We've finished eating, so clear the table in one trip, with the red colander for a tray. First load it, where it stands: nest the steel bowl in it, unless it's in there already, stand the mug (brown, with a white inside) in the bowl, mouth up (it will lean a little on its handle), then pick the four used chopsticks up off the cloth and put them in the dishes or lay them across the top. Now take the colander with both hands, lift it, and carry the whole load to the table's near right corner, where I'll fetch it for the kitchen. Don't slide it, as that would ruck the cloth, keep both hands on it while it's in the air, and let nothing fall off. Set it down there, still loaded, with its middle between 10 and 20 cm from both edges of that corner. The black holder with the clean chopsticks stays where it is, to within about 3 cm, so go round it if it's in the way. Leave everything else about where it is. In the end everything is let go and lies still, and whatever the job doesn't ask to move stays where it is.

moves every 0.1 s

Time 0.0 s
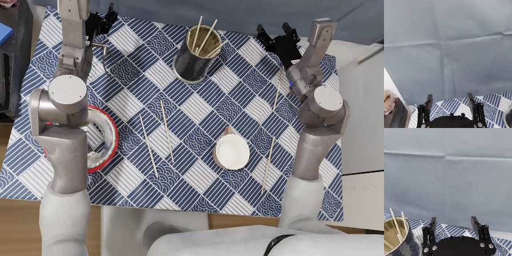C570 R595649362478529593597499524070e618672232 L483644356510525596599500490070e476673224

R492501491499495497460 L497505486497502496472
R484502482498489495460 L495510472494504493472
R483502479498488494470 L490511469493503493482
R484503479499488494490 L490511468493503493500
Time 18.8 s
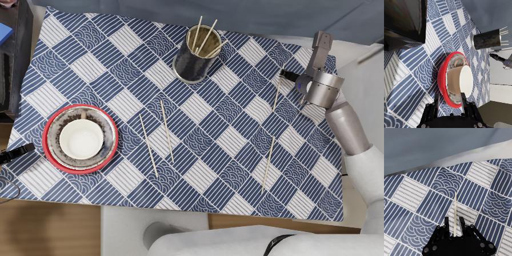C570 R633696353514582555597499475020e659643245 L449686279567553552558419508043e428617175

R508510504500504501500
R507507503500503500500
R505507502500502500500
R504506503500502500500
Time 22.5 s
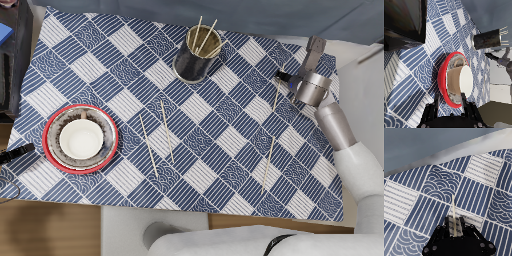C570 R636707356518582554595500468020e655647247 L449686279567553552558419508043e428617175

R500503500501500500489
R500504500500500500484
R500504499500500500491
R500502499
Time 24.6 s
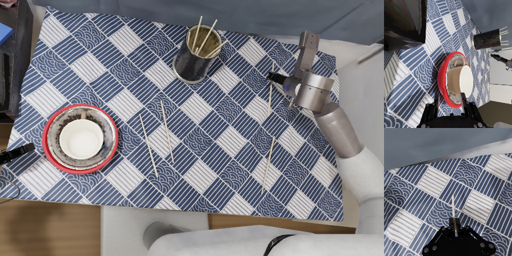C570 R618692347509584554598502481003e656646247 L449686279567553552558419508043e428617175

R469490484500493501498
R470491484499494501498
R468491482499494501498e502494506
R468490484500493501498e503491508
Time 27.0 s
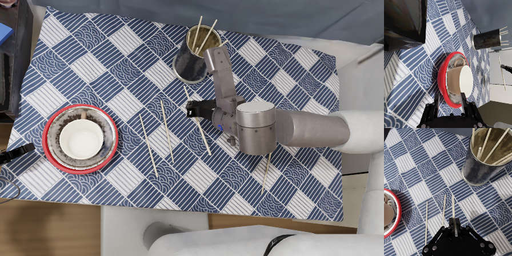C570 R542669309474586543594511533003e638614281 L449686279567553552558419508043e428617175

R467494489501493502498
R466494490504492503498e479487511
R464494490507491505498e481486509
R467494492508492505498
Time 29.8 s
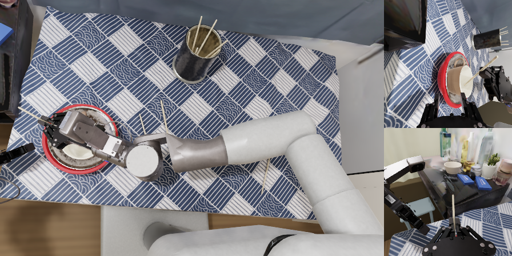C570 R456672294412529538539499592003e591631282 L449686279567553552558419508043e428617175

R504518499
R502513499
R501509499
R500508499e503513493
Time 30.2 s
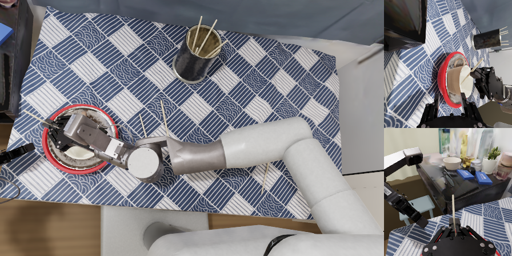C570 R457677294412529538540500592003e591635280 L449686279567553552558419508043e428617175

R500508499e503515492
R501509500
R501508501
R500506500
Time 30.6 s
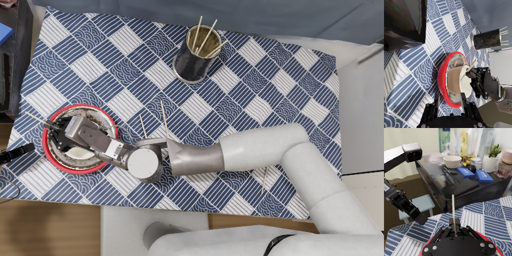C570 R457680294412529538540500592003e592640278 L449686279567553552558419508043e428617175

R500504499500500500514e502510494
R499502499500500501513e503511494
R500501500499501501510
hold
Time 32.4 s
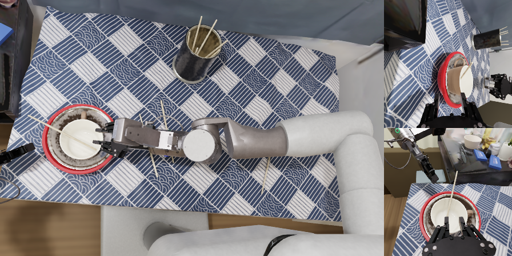C570 R487675286415551514512492599020e622626284 L449686279567553552558419508043e428617175

R535505497502490496500e532488495
R536505497502490496500
R535505499503491496500
R535505497503491495500
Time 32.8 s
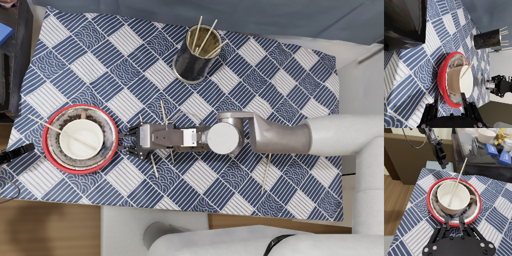C570 R502678284417556502494488599020e635620281 L449686279567553552558419508043e428617175

R536505497502491495500
R534504498502491496500
R534505498503491496500e524490489
R536505497503490495500e524491487
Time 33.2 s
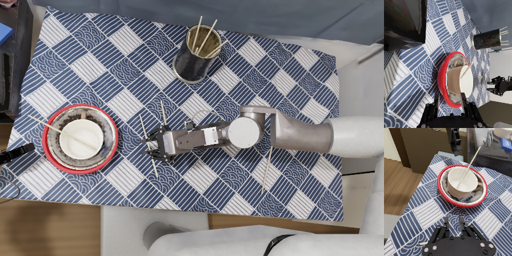C570 R516680281422562492479486597020e644614277 L449686279567553552558419508043e428617175

R534504497502491495500
R534504498502491496500
R535505496502490496500
R535506497503491495500
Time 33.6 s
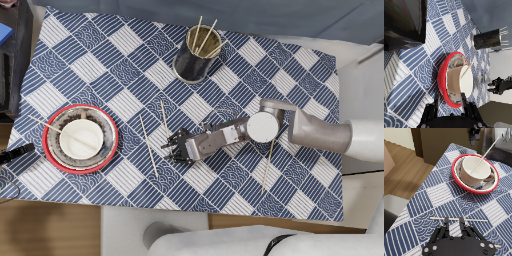C570 R529682279427566484466485593020e651611273 L449686279567553552558419508043e428617175

R535505497503491495500
R536504496502490496500
R534504498502491496500e515497486
R534505499503491495500e514498486
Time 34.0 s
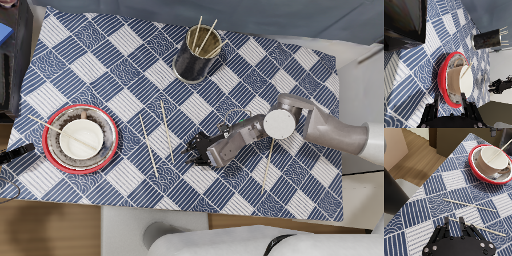C570 R544684277436572475450485585020e658607267 L449686279567553552558419508043e428617175

R534505497502491496500
R533505497502491496500
R535506497502491496500
R536505497503490496500
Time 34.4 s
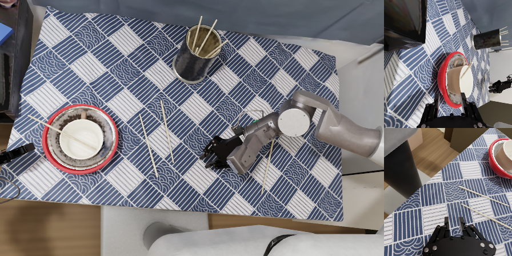C570 R558686274444577468437486576020e663605262 L449686279567553552558419508043e428617175

R534505498502491495500
R534505497502491495500
R535505497503491496500
R534505497502491496500
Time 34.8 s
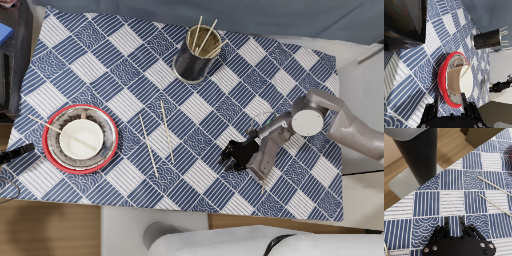C570 R572689272454581464426488566020e666604257 L449686279567553552558419508043e428617175

R534505496502491495500
R536505497502490495500
R534505496502491496500
R534505497503491496500
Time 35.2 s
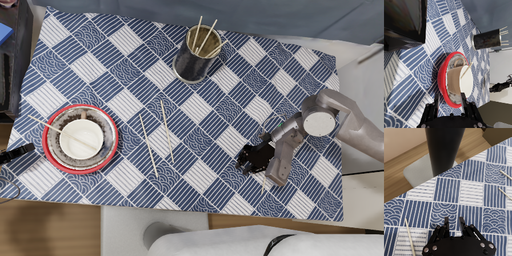C570 R585691270464585461418491556020e669603253 L449686279567553552558419508043e428617175

R535505496502490496500
R533505496502491496500
R534505496502491495500
R533505495502491495500
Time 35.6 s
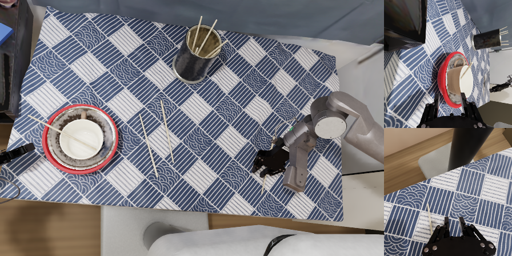C570 R601693268477588459409496542020e672603248 L449686279567553552558419508043e428617175

R529504496502492496500
R520503497501494498500
R513507498501496499500
R511510499501497499500e499494502
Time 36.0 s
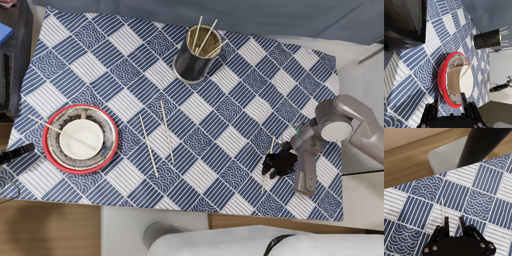C570 R608696267483590459406498534020e673603245 L449686279567553552558419508043e428617175

R509511498e498494504
R509508500500498498500
R507506500
R505506499500498499500
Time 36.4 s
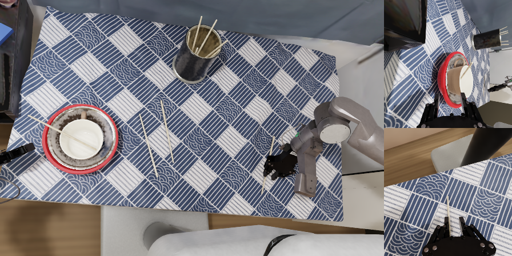C570 R611699267486590459405499532020e673601246 L449686279567553552558419508043e428617175

R505506499
R504506498500498500500
R505507499
R503504499
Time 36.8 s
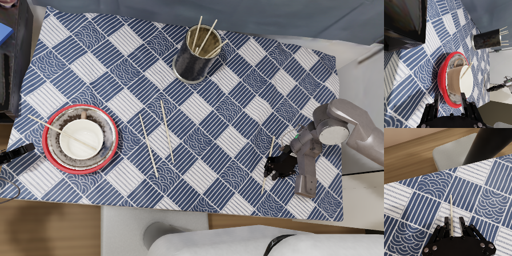C570 R613701266487590459405499530020e673602246 L449686279567553552558419508043e428617175

R502502499
hold
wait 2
R500503499500499499500
R500506499
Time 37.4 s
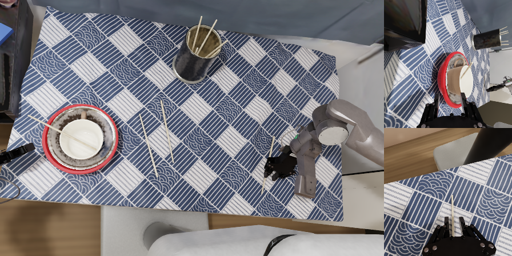C570 R613702266487590459404500529020e672602246 L449686279567553552558419508043e428617175

R499505499
R500506499
R500507499
R500506499
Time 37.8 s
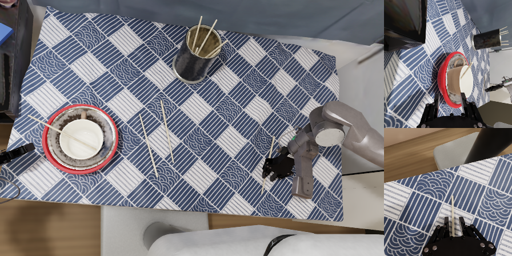C570 R613704266488590459404500529020e672602247 L449686279567553552558419508043e428617175

R500506499
R500507499
R500505499
R500504499
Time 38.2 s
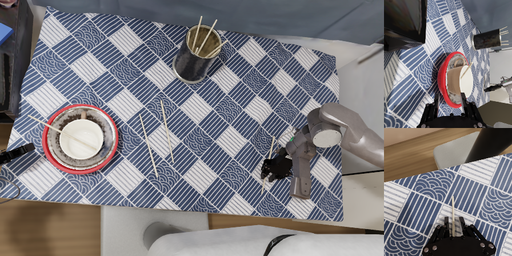C570 R613706265488590459404500529020e671603248 L449686279567553552558419508043e428617175

R500504500
R500504500
R500504500
R501504500
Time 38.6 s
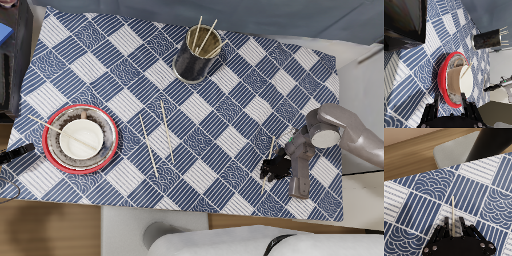C570 R613707265488590459404500529020e671603249 L449686279567553552558419508043e428617175

R500500500
hold
R500499500
hold
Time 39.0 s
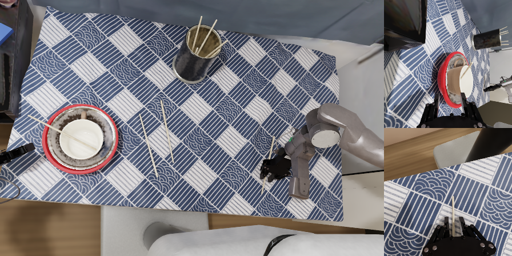C570 R613707265488590459404500529020e671603249 L449686279567553552558419508043e428617175

R500501500500500500489
R500503500500500500489
R500504500500500500484
R500503500500500500491
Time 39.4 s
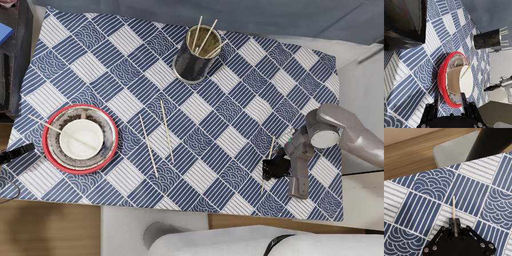C570 R613708265487590459404500529003e671603249 L449686279567553552558419508043e428617175

hold
hold
R500494499
R500486498
R498476496
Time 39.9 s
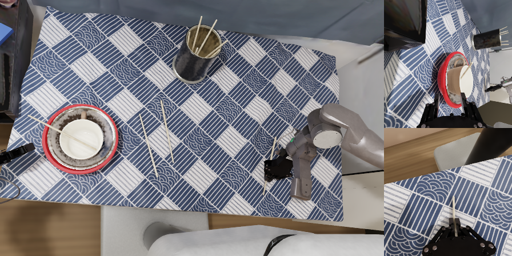C570 R613705264488590458404501529003e672603247 L449686279567553552558419508043e428617175

R497470496
R497480499
R498493502
hold
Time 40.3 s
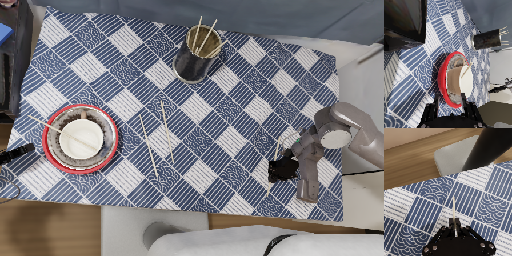C570 R613699263488590459404500529003e674602243 L449686279567553552558419508043e428617175

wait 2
R481489503499503502498
R463478506498506503498
R455472509498506504498
R455472509499506504498
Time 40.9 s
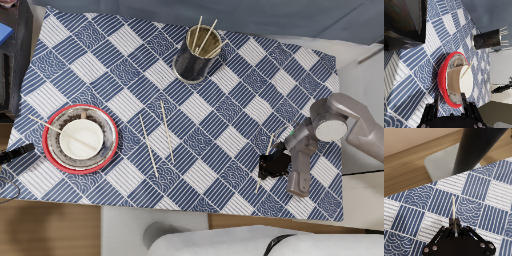C570 R598690266479588457408497538003e671599250 L449686279567553552558419508043e428617175

R455473508499507503498
R454473507498507504498
R454473508498506504498
R455473509499507504498e481482523
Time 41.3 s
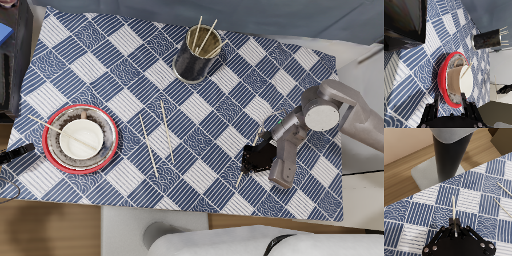C570 R579678268469585457413493549003e665595258 L449686279567553552558419508043e428617175

R454473509499507504498e480481522
R456474508499507503498
R455473508499507503498
R455473508499507504498
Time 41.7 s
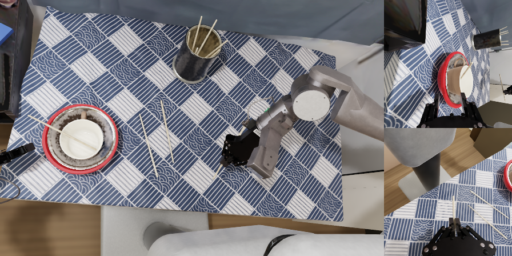C570 R561667272460582459420491559003e658590266 L449686279567553552558419508043e428617175

R460477508499506504498
R466481506499505503498
R469483506499504502498
R468483506499504502498
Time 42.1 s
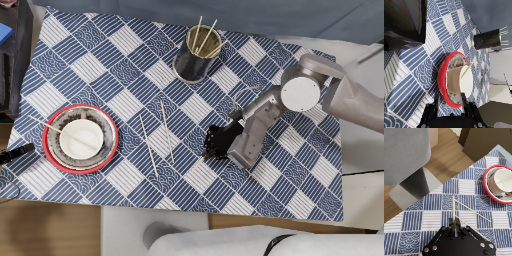C570 R547659274454580461425489565003e651587272 L449686279567553552558419508043e428617175

R467484506499505503498
R467486506499505503498
R467488506499505503498
R465490506498506503498
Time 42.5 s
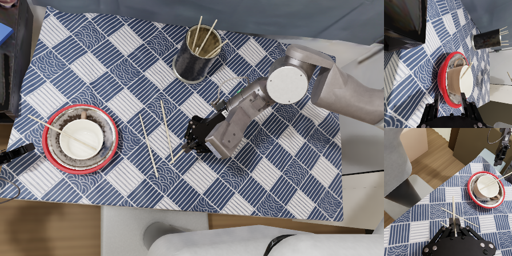C570 R535654277448577463430487570003e645585276 L449686279567553552558419508043e428617175

R466491505498505503498
R465493506498507503498
R464494506498509504498
R470496504498507503498e486513510
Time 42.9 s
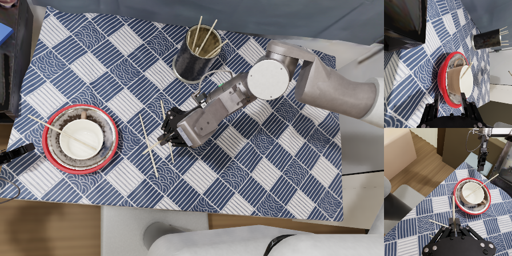C570 R520650280440573468440486579003e637587281 L449686279567553552558419508043e428617175

R470498505498510504498e489517509
R464499506497515506498
R476501501497510504498
R476503500497509504498
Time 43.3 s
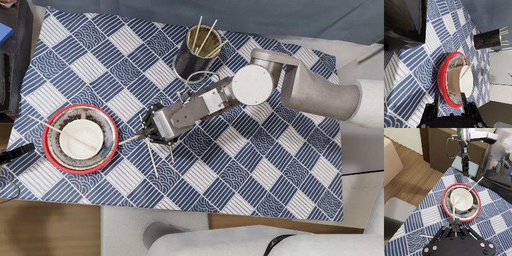C570 R510650282432569475453485587003e634591283 L449686279567553552558419508043e428617175

R468503506497514505498
R476503501497509504498
R476505500497509504498e488521506
R468506506497514505498
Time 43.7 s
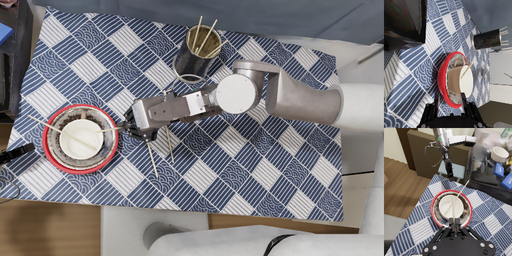C570 R499650286424564487471485594003e629597286 L449686279567553552558419508043e428617175

R475506501497510504498
R475507501497510504498
R469509506497513506498
R474509501497510504498
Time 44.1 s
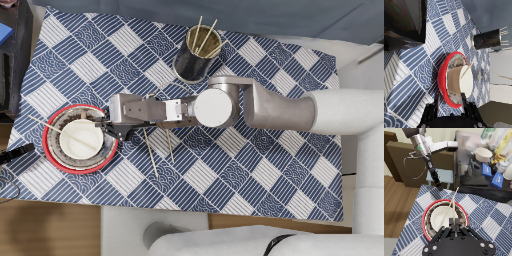C570 R487653289418557500491487599003e621607288 L449686279567553552558419508043e428617175

R474509502496510504498
R468509506497513505498e474534499
R473509502497510504498e477532498
R473509500496510505498
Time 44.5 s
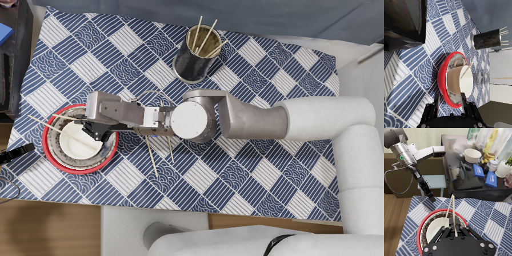C570 R477656291416553510506490599003e613617288 L449686279567553552558419508043e428617175

R468510506496514506498
R473510501496511505498
R473510500496511504498
R469510506497514505498
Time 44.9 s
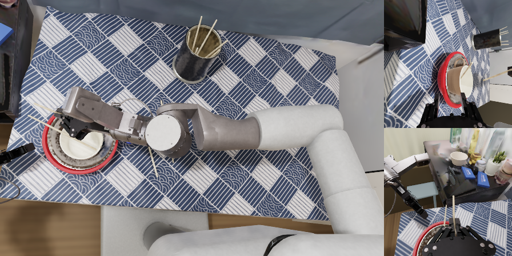C570 R465660295416547527528495596003e601627285 L449686279567553552558419508043e428617175

R474509501497510505498
R481519499497507504498e479525486
R484527502498508503498
R488524499497506501498
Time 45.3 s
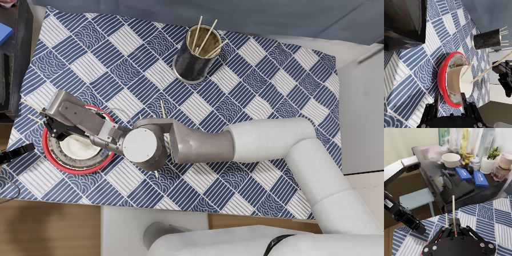C570 R458667296417544535539499592003e593636280 L449686279567553552558419508043e428617175

R496521496
R501520498
R503522498
R503518499e503513493
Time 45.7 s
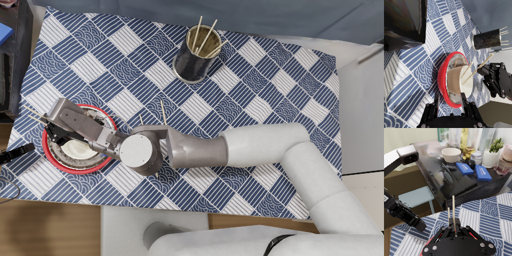C570 R457673296417544536540500592003e592638278 L449686279567553552558419508043e428617175

R502514499e503512493
R502512498
R501509500
R500509500
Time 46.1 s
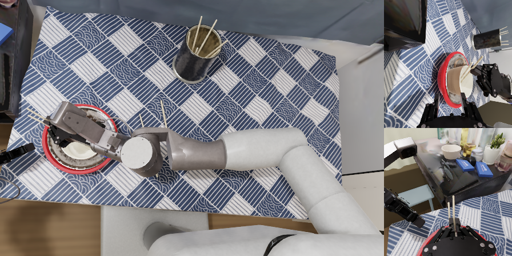C570 R458678296417544536540500592003e592642276 L449686279567553552558419508043e428617175

R500509500
R500509499
R500508498
R500505498500500500514
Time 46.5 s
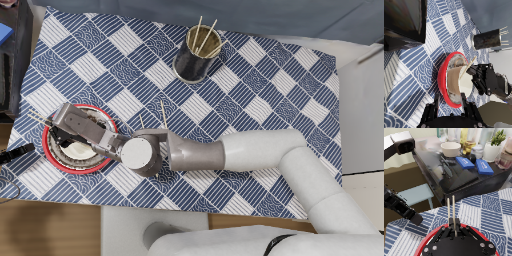C570 R458680296418544536540500592004e592643276 L449686279567553552558419508043e428617175

R499502498500499500513e501507496
R499501499500500501510e501506496
hold
hold
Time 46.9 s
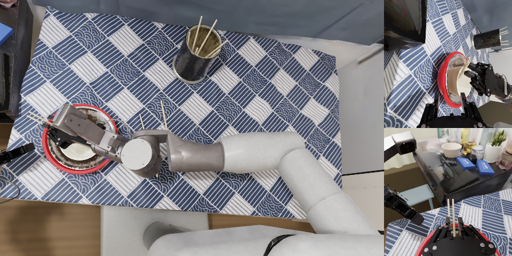C570 R458680295417543536540500592015e592644275 L449686279567553552558419508043e428617175

hold
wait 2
R509485498497500492500
R517469497495500485500
R523467503496505493505
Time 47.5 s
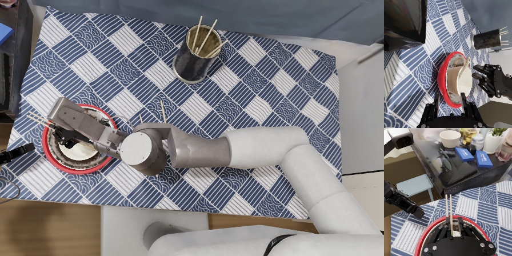C570 R463675295424555535542500591016e594641277 L449686279567553552558419508043e428617175

R529487507497510500505
R530505505496510500500
R529507505495510500500e518520488
R531508507495511501500e520521486
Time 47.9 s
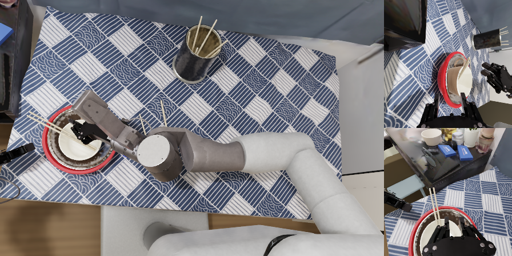C570 R476675298430557543555504583020e601646275 L449686279567553552558419508043e428617175

R533511507495512501500
R533511507496512501500
R533511507496512501500
R532511507495512501500
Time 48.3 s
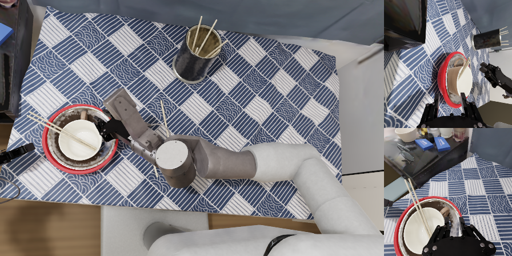C570 R488680301437559551567508573020e608652270 L449686279567553552558419508043e428617175

R532511507495512499500
R533511508495512498500
R529509507495510498500
R530509507495511496500e506513484
